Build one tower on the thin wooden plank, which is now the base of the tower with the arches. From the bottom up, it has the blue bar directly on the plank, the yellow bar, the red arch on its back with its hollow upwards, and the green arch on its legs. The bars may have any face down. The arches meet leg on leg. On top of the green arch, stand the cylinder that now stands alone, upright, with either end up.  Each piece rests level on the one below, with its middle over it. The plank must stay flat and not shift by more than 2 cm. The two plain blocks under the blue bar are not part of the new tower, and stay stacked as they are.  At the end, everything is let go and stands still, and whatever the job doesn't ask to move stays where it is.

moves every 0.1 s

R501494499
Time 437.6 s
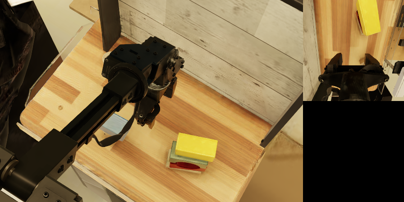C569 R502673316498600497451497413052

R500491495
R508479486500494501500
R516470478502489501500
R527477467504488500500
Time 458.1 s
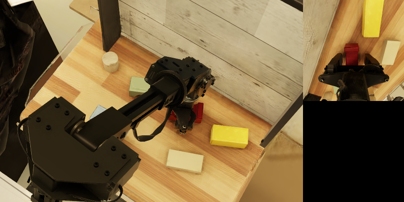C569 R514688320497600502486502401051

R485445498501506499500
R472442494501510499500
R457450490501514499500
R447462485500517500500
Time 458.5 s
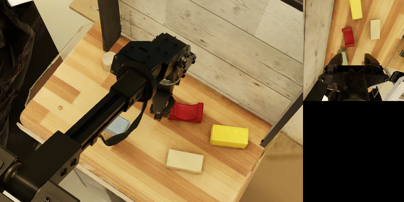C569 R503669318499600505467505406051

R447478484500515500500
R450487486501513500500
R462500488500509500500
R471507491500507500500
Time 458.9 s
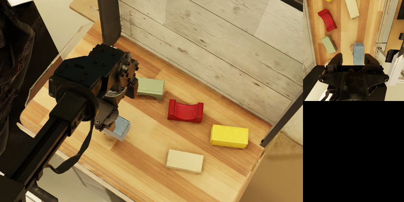C569 R486666312499600504449503414051

R484510494500504500500
R494508498
R498504499
R499501498
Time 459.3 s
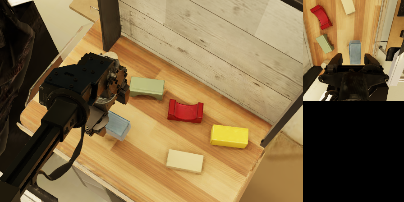C569 R484668312500600505448504415051

R499500498
R499500498
R499499499
R499499499
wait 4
R499506499500500501500
R500512498499500501500
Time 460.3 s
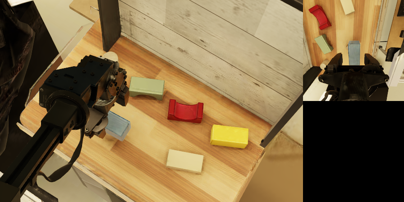C569 R484670311500600505448504415051

R499516498
R500518499499499501500
R499515499
R500511499
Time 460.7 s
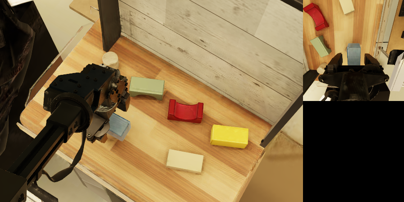C569 R484675311500600505448504415051

R500506500
R500503500
hold
hold
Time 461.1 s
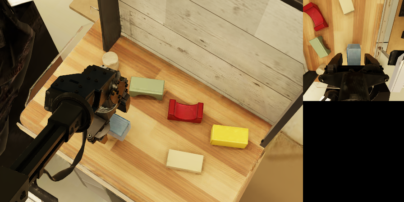C569 R484676311500600504448504414051

R500501500500500501460
R500501500500500501460
R500500500500500500463
R500500500500500500473
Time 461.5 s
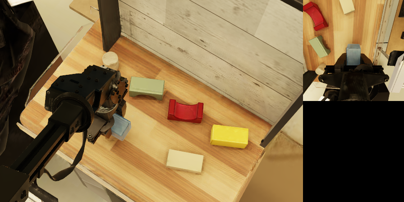C569 R484676311500600504449503414029

R500500500500500500472
R500500499500501500473
R500494500
R500487500
R511477496500497500490
R520471491500493500490
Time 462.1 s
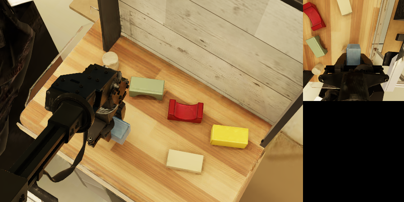C569 R485673309498600500453499412029

R541484486503490499490
R555501479503487499490
R556516476501489499490
R552523479501491499490
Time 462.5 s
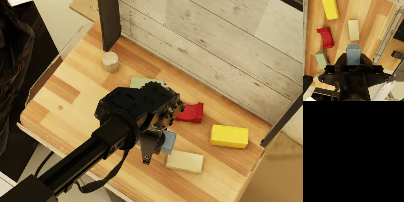C569 R504674302498600503474502404029

R539523483500493500490
R530521487500495499490
R517516494
R508511498
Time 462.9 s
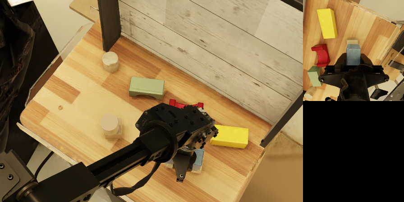C569 R513682299498600503480502402029

R504504500
R503500500
R502498500
R502499500
R502498500
R502498501
R502499500
R502499500
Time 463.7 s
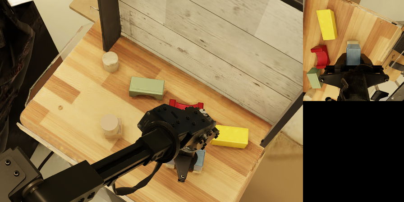C569 R513683299498600503480502402029

hold
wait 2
R498507501
R495514500499501501490
R494515499
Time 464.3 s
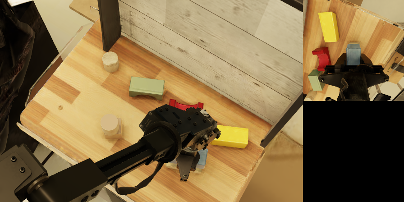C569 R515685299500600504479504402028

R496512499
R497506499
R497504499
R497503499
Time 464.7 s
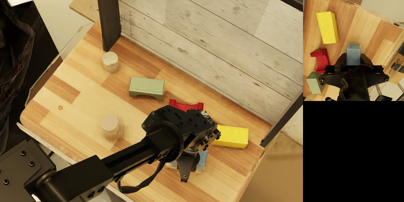C569 R515687299500600504479504402028

R497502499
R497502499
R497502499
R497502499
R498501499
hold
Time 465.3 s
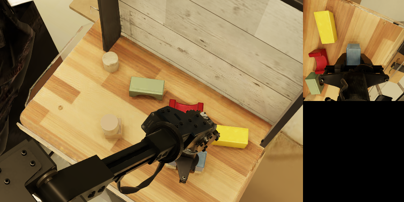C569 R514687299499600503478503402028

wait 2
R499500500500500500524
R500499500500500500524
R500492500500500500520
R500484500
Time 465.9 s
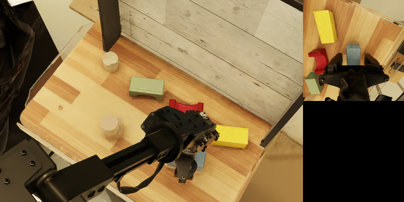C569 R514687299499600503478502402051

R509475504500499500500
R519466509501498499500
R538478518503497498500
R550492522503495499500
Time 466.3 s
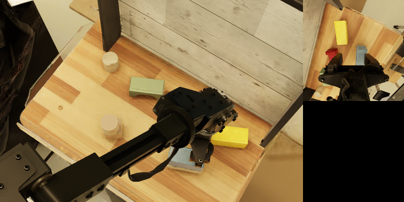C569 R522677305500600504484504401051

R545508517501497500500
R534517512500498501500
R519516506
R508512500
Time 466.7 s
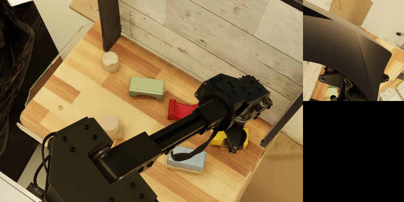C569 R533683309499600504486503401051

R503506499
R503501499
R504499500
R503499500
R503498500
R503498500
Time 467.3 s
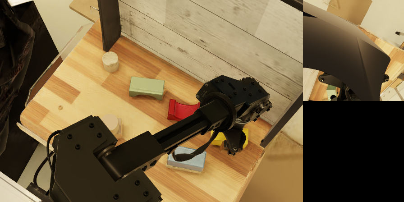C569 R533684309498600503487503401051

R503499500
R502499500
hold
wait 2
R498506500499499501500
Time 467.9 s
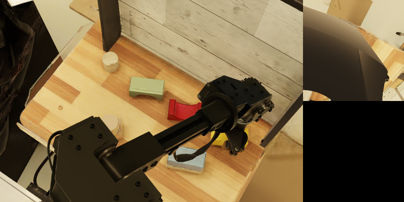C569 R533684309498600504486503401051

R496513499
R495518499
R493520499499499502500
R494516499499499503500
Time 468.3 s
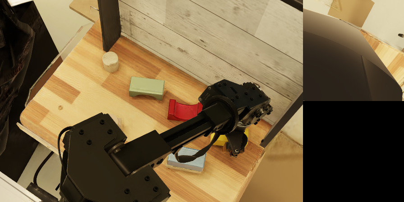C569 R534689310499600505487504401051

R495513498
R496507498
R496503499
R497502499
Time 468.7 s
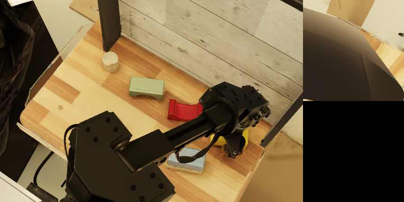C569 R534691310498600504487504401051

R497502499
R497502499
R496502499
R497501499
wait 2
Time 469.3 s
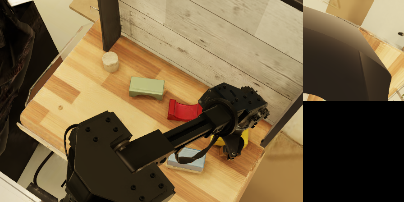C569 R533691309497600504487503401051

hold
R500500500499500500460
R500500500500500500460
R500500500500500500463
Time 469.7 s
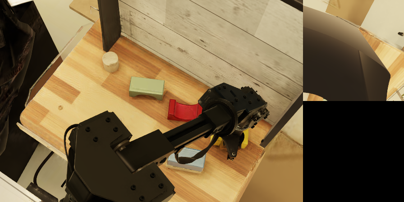C569 R533691309497600504487503401028

R500500500500500500473
R500500500500500500473
R500500500500500500473
R500492500
R500484500
R495464498500501499490
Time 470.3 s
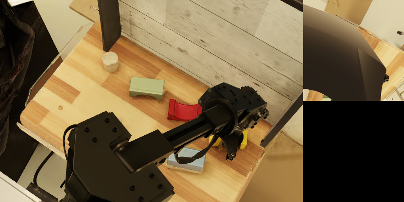C569 R532689309496600503487502401028

R490446496
R475448489501504497490
R460459482501506498490
R458481482501505499490
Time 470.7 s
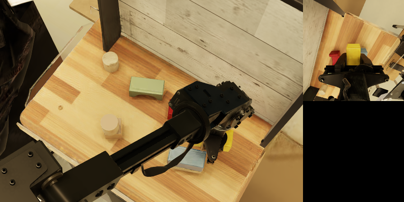C569 R521673303497600504481503402028

R465497486501504498490
R480507492
R493508498
R500504501
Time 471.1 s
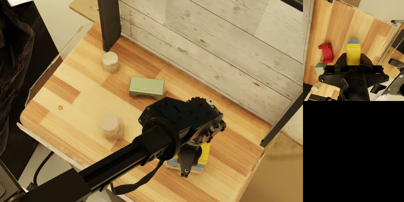C569 R514675299497600504478503402028

hold
R501499501
R501498501
R501498501
hold
R500508501
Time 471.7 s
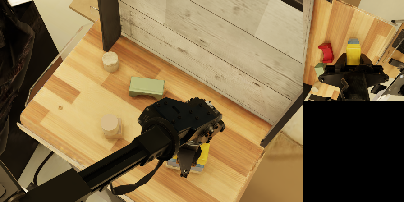C569 R514676299498600505478504403028

R499516500500499501490
R498515498
R498513498
R499506500
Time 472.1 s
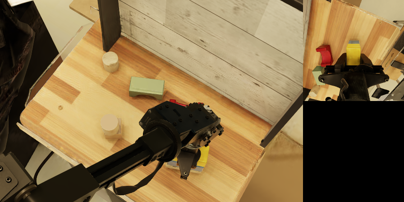C569 R514680299498600504478504403028

R499503499
R499502499
R499502499
R499502499
R499502499
hold
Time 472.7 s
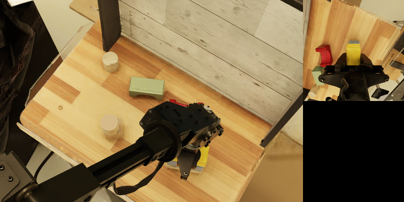C569 R514680299498600504479504402028

R499501500499500500524
R499500500499501500524
R500493499500500500521
R500485500
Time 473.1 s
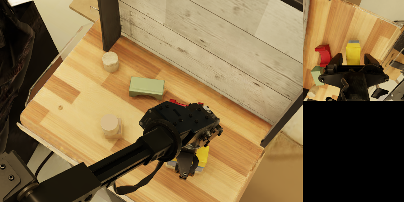C569 R514680299497600504479503402051

R502471505
R502459509
R506468528501498497500
R508482543501496497500
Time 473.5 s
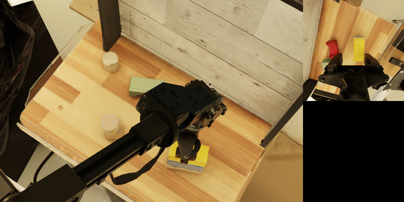C569 R514669306498600505480504402051

R506507547500495498500
R504528542499495499500
R502533528499497500500
R503530517
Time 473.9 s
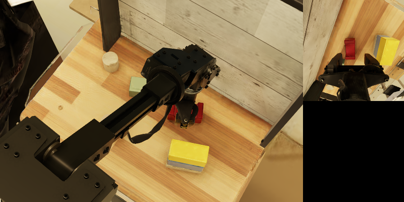C569 R514679319497600504485503401051

R503520508
R502513504
R502504503
R501499502
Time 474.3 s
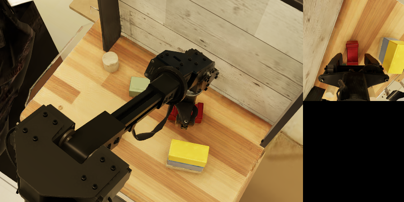C569 R515684320497600503485503401051

R501498502
R502498502
R501497501
R501497501
R501498501
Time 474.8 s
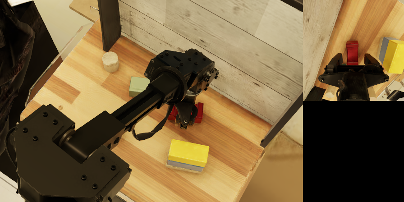C569 R515684320497600503485503401051

R501498502
R501498501
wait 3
R500507499499499500500
R499515497
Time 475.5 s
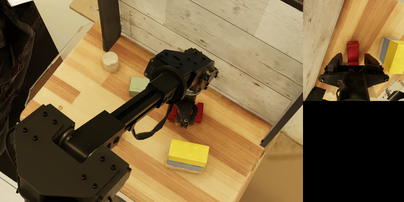C569 R515685321498600504485504401051

R497521497
R496525496498499502500
R496521495497499502500
R497516496
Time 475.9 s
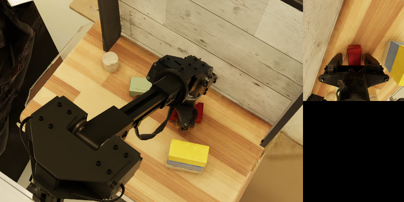C569 R516691322498600504485504401051

R498508497
R497505497
R498503498
R498503498
R498504497
R498504497
